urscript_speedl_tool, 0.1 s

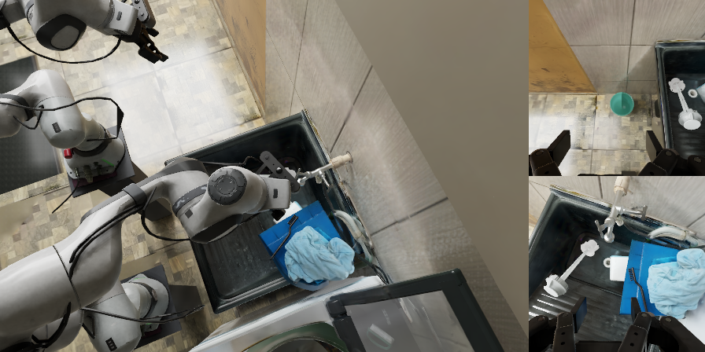R 19 937 234, 25 95 17, 65 -4 -76, 57. L -303 877 684, 44 88 21, 37 3 -93, 88. Camera 2134, 0 95 31, 100 0 0

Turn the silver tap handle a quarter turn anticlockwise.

speedl(in_tool([0.080, -0.043, 0.060, -0.13, 0.07, -0.19]), a=5) # right
rq_move(109) # right
speedl(in_tool([0.000, 0.000, 0.000, 0.00, 0.00, 0.00]), a=5) # left
rq_move(1) # left
